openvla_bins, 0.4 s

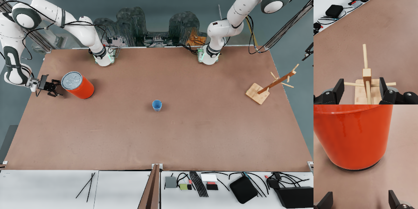R -840 -128 1133, 74 22 63, -1 95 -31, 89. L 938 -260 767, -44 71 54, -71 -65 28, 60. Camera 1067, -2 -34 -94

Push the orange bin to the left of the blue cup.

130 125 135 128 127 128 255 128 132 133 128 127 128 172
